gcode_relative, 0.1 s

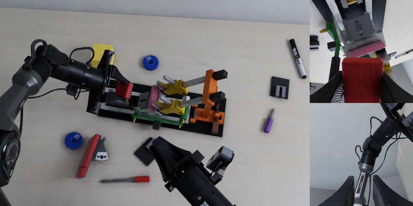R 192 -3 301, 66 74 7, -18 25 -95, 21. L 385 114 148, 9 -73 -68, 93 -18 32, 40. Camera -1 -14 951, 40 4 -91, 10 -99 0

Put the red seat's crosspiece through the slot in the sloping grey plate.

T1 G91 G1 X-0.4 Y0.0 Z0.1 A0.0 B0.0 C0.0 S21.6
T2 G91 G1 X6.8 Y-2.5 Z-11.0 A1.0 B2.8 C1.0 S0.0
